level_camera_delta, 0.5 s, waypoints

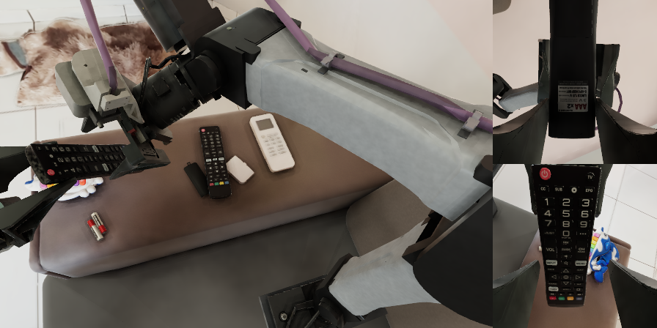R -133 360 186, -80 40 -44, -56 -25 79, 70. L -169 337 146, 79 18 59, -56 -19 81, 46. Camera 586, 14 89 44, 99 -16 0

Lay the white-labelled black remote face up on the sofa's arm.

R499512492493502497501 L500500500500500500454
